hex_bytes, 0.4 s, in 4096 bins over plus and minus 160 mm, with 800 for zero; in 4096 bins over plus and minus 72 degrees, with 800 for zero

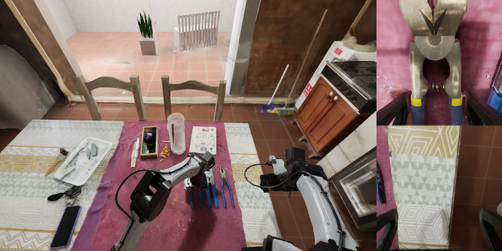R 363 708 296, -1 97 24, 100 0 4, 98. L 25 841 342, -2 100 -3, 100 2 5, 66. Camera 855, -1 73 68, 100 1 0

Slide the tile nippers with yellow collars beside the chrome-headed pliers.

8008008008008008000078557F44CD77D88E80048E
